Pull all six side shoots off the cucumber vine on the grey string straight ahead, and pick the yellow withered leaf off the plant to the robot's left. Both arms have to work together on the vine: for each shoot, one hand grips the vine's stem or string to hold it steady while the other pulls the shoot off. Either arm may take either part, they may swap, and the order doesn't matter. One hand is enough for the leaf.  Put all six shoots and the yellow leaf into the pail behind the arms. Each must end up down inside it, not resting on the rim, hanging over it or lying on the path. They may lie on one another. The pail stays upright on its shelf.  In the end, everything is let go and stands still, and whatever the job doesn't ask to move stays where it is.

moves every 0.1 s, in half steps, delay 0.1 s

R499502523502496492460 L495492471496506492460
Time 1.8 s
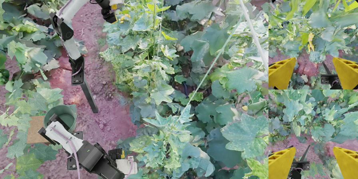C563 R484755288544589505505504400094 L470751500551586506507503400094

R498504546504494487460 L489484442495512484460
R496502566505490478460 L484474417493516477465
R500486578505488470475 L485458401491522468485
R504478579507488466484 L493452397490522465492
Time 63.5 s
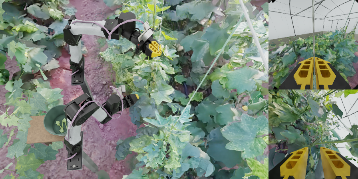C563 R499810399577527557545413482030 L523705398577499436436500423003

R527470496505506483500
R521478498506504487500
R520482498507504492500
R520484498507504492500
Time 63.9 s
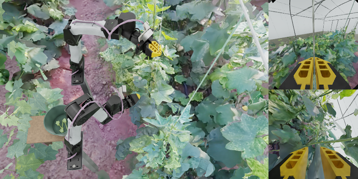C563 R500808398578524557541411482030 L523705398577499436436500423003

R520486498506506494500
R515488500506504494500
R510490501506502495500
R505494497
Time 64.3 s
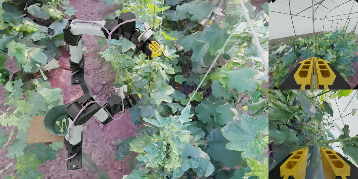C563 R502807399580521557538410479030 L523705398577499436436500423003

R503496499
hold
hold
hold
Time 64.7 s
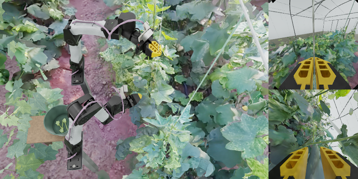C563 R502806398580520557537410478030 L523705398577499436436500423003

R517512514499500504500
R533520527499500508500
R547526538499498508500
R549532537497498510500
R550536535497498510500
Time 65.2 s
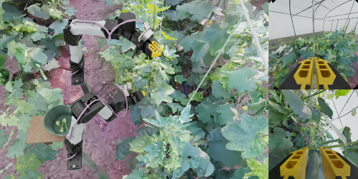C563 R510807404581518556537410476030 L523705398577499436436500423003

R550536535495498509500
R537532529495496509500
R526530523495496509500
R509528511495496509470
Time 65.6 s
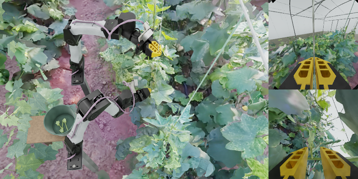C563 R518809409581518556537410476030 L523705398577499436436500423003

R500526506495496509470
R496522501496496507488
R501510498
R501510498
